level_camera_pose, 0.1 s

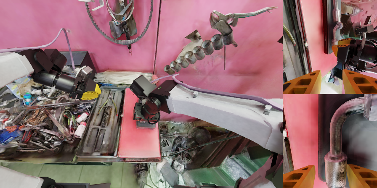R 0 471 225, -27 95 16, 96 27 2, 39. L -184 357 277, 79 61 5, 61 -79 -2, 25. Camera 557, 0 79 61, 100 1 0
R500618306473595516596527502039 L454589319579561505561421498025

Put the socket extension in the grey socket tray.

R503616303477597512597523501040 L451590318575565509565424506025
